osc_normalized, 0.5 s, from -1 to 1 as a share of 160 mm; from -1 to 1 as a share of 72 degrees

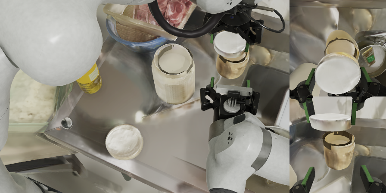R 524 75 56, 95 25 -20, 25 -97 1, 91. L 587 102 127, 0 0 -100, 1 -100 0, 88. Camera -13 -6 891, 42 29 -86, 41 -91 -11

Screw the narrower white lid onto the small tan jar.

[0.000, -0.004, -0.003, 0.000, 0.000, 0.000, -1.00, -0.002, 0.002, 0.000, 0.000, 0.000, 0.000, -0.60]
